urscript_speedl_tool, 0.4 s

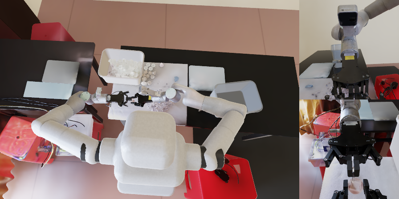R -79 1083 340, -88 47 4, 5 0 100, 27. L -100 1046 336, 99 -12 -4, -4 1 -100, 2. Camera 1219, 1 95 30, 100 -2 0

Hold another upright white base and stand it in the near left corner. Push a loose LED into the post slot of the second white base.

speedl(in_tool([0.000, 0.000, 0.000, 0.00, 0.00, 0.00]), a=5) # right
rq_move(210) # right
speedl(in_tool([-0.002, -0.001, -0.002, 0.00, 0.00, 0.00]), a=5) # left
rq_move(255) # left
